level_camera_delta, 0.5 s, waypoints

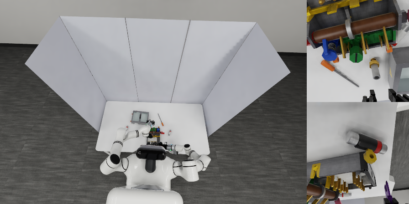R 41 1417 303, -86 49 17, -22 -5 -97, 7. L -3 1392 564, 15 77 62, -97 1 23, 30. Camera 1504, 1 87 50, 100 -1 0

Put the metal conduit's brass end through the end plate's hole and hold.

R499499500500500500493 L498527491500500501501
